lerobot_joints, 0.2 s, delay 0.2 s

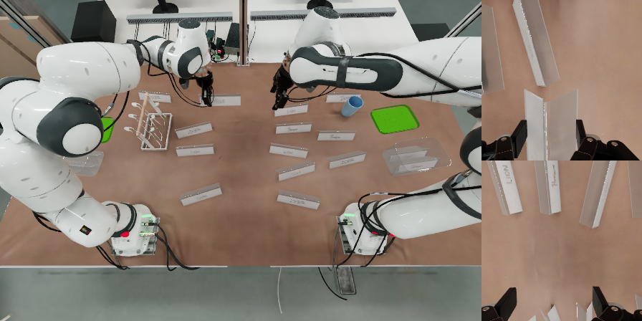R joints 18 8 19 -112 12 126 121, 467 -114 276, -2 23 -97, -100 -1 2, 88. L joints -33 23 0 -100 -3 121 -121, 546 176 188, -4 -2 -100, 100 0 -4, 60. Camera -53 22 936, 35 1 -94, -1 -100 -1
{"right_j1.pos": 18.2, "right_j2.pos": 7.7, "right_j3.pos": 19.2, "right_j4.pos": -111.7, "right_j5.pos": 11.6, "right_j6.pos": 126.4, "right_j7.pos": 120.8, "right_grip.pos": 99, "left_j1.pos": -33.2, "left_j2.pos": 23.3, "left_j3.pos": 0.3, "left_j4.pos": -99.6, "left_j5.pos": -2.9, "left_j6.pos": 121.5, "left_j7.pos": -120.8, "left_grip.pos": 68}

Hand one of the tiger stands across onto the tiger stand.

{"right_j1.pos": 24.2, "right_j2.pos": 16.7, "right_j3.pos": 19.5, "right_j4.pos": -104.4, "right_j5.pos": 4.5, "right_j6.pos": 129.1, "right_j7.pos": 131.7, "right_grip.pos": 99, "left_j1.pos": -38.5, "left_j2.pos": 18.5, "left_j3.pos": -1.3, "left_j4.pos": -104.5, "left_j5.pos": 0.2, "left_j6.pos": 123.2, "left_j7.pos": -128.9, "left_grip.pos": 22}
